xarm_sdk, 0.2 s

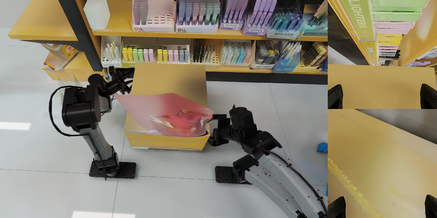R 168 -128 135, 47 58 -67, -82 1 -57, 79. L 409 216 168, 66 -75 -2, 4 1 100, 77. Camera -166 40 857, 50 3 -87, 5 -100 0
right.set_servo_cartesian([168.5, -127.7, 134.8, -139.8, 28.8, -68.7])
right.set_gripper_position(686)
left.set_servo_cartesian([409.2, 216.3, 168.2, 91.1, 2.2, 41.1])
left.set_gripper_position(664)

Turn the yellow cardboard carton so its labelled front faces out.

right.set_servo_cartesian([182.3, -140.2, 133.1, -136.1, 27.5, -66.8])
left.set_servo_cartesian([417.5, 241.1, 167.2, 93.9, -1.6, 44.3])
left.set_gripper_position(661)
